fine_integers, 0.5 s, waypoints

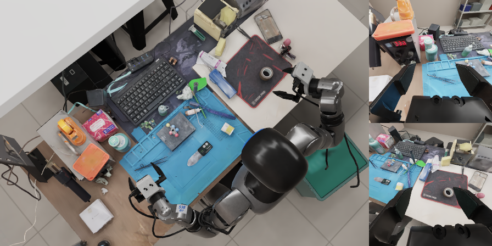R 161 -278 202, 75 30 -59, 34 -94 -5, 82. L 257 264 155, 89 -12 -43, -14 -99 0, 82. Camera 122 203 1201, 15 -15 -98, -68 -73 0
16075,-27782,20192,-26016,-4303,-13010,8180,25668,26390,15548,25939,-1853,16319,8180

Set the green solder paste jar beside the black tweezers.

16074,-27784,20197,-26017,-4304,-13013,8180,33825,25573,12755,26441,1961,18339,5874
